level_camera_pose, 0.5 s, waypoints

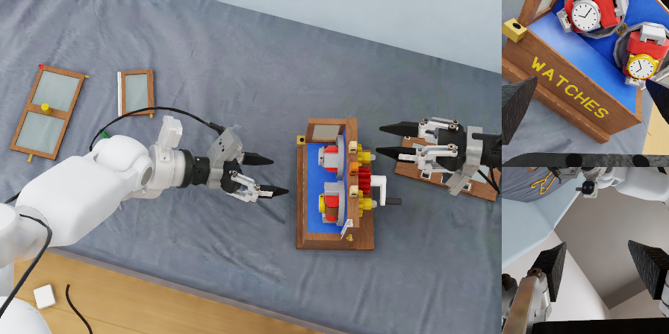R 206 1076 407, -97 16 17, -23 -52 -82, 55. L 51 1291 417, 92 38 5, 27 -55 -79, 90. Camera 1417, 0 95 32, 100 0 0
R552769352403516517477448418055 L513823354592538505527445421090

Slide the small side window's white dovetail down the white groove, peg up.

R552769352403516516477448418055 L482831375563568538575459449090
